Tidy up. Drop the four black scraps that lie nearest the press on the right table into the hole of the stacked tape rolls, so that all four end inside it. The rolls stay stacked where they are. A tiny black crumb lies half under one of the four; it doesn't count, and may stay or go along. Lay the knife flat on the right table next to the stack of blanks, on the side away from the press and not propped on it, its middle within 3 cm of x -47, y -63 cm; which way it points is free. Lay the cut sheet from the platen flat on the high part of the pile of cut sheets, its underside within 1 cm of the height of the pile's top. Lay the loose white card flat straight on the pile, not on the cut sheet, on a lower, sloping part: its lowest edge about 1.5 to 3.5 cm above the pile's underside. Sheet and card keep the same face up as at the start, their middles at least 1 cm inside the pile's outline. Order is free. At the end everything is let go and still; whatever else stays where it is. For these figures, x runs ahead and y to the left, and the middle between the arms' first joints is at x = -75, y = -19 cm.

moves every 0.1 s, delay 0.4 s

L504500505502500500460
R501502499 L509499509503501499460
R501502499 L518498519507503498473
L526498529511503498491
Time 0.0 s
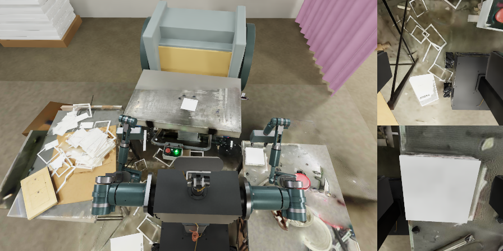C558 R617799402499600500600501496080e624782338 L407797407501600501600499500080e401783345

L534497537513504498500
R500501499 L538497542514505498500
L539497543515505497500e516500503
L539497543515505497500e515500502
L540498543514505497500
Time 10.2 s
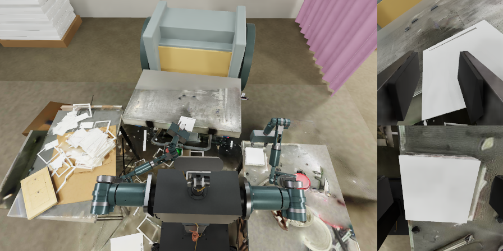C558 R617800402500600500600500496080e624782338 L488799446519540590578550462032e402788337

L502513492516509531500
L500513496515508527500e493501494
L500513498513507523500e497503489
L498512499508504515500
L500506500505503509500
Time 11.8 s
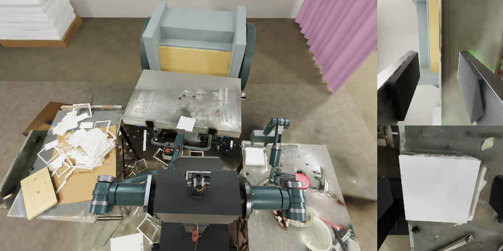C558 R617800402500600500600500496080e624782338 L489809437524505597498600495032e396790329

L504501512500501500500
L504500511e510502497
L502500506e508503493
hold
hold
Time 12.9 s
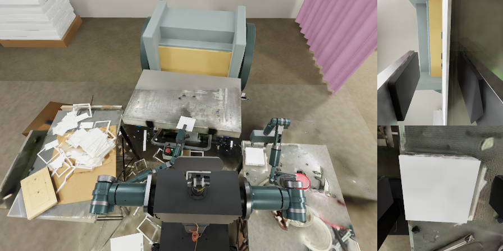C558 R617800402500600500600500496080e624782338 L493808447526505596498600495032e404791329

hold
hold
L500498500
L500496500
L500487500
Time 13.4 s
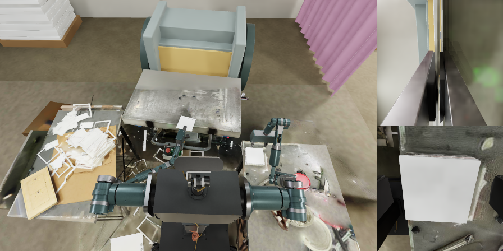C558 R617800402500600500600500496080e624782338 L492809447527505596498600495001e403791329

L500478501e504503490
L490475507e498502492
L480476512
L482484511
L488491508
L493496504
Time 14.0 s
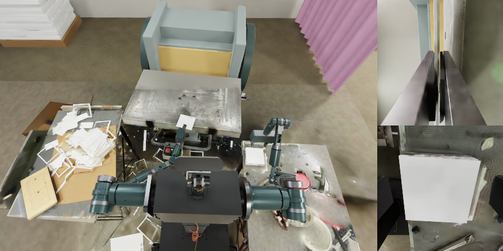C558 R617800402500600500600500496080e624782338 L492803447527506596498600494001e403792327

L498499501
hold
hold
L493500500500499500499
L487499501499498500499
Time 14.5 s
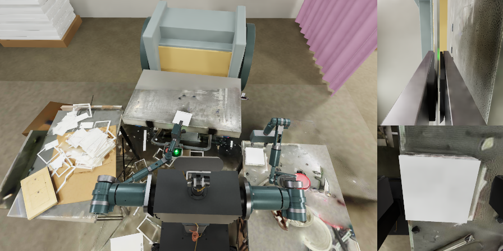C558 R617800402500600500600500496080e624782338 L486798451527506596498600494001e400792327

L472498502499496499499
L459498503498494499499
L444499504497492499499
L436497504498491499499
L433497504498490499499
L433497504497490499499e468491494
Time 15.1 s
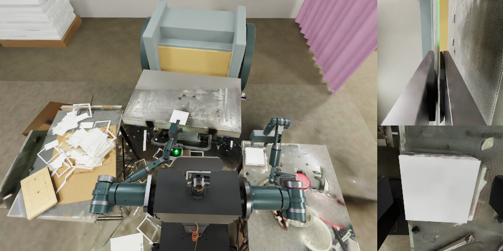C558 R617800402500600500600500496080e624782338 L478796452523507597499600493001e396791326

L433497504497491499499e466489496
L433496505497491500499
L433497504497490500499
L433496504497490499499
L432497504497490499499
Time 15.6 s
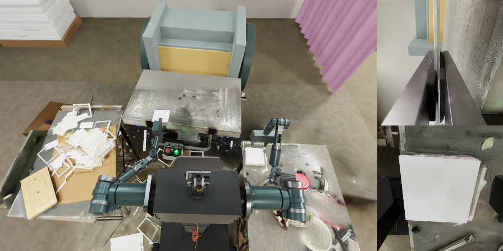C558 R617800402500600500600500496080e624782338 L444795456506512599504599488001e382789321

L432496504497490500499
L433497502497490500499e473483497
L434496499497490499499e474483497
L436497494497489499499
L437497490497487499499
